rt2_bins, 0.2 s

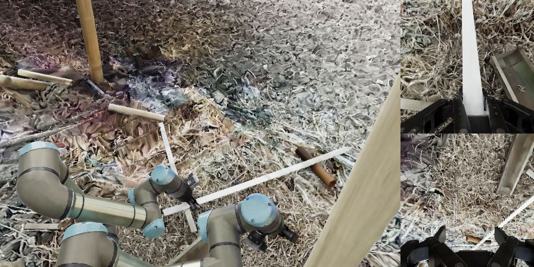R 373 -260 413, 50 -1 -86, 0 100 -1, 88. L 424 125 115, 43 -19 -88, -40 -92 0, 33. Camera -211 -458 1352, 54 48 -69, 66 -75 0

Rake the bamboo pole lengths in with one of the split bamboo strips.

0 128 128 128 128 128 128 0 128 128 134 117 102 129 254
